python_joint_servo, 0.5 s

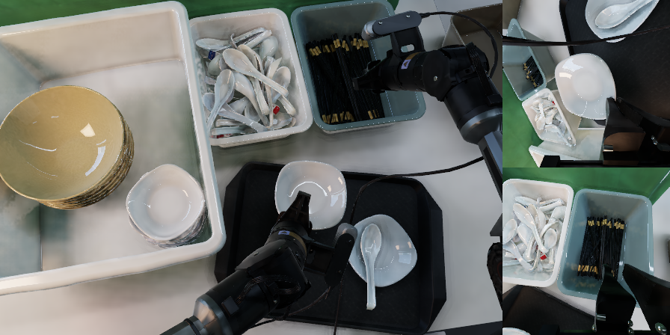R joints 0 111 -96 5 47 -10, 509 -266 170, 53 9 -84, 17 -98 1, 27. L joints -62 104 -81 19 46 47, 256 -78 126, 39 -27 -88, -78 41 -48, 4. Camera 132 18 793, 34 -5 -94, -13 -99 0
right.servo_j([0.008, 1.934, -1.675, 0.096, 0.827, -0.167])
right.gripper.move(0.027)
left.servo_j([-1.078, 1.814, -1.406, 0.332, 0.802, 0.828])
left.gripper.move(0.004)

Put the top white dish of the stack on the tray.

right.gripper.move(0.028)
left.servo_j([-1.100, 1.983, -1.319, 0.458, 0.571, 0.643])
left.gripper.move(0.000)
